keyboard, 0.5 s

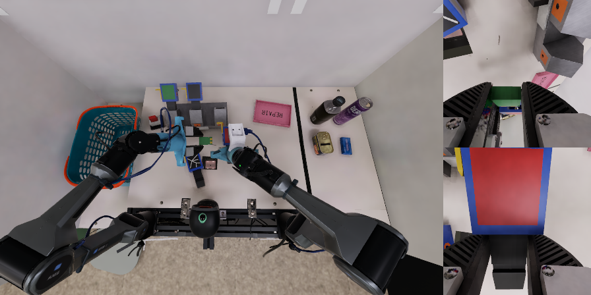R 32 597 165, -14 90 40, 99 12 9, 36. L -89 562 189, 56 77 30, -1 -35 94, 30. Camera 698, -1 96 28, 100 1 0

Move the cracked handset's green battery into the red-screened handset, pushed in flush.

R> d1 f1 x36 L> d14 f1 w2 x30
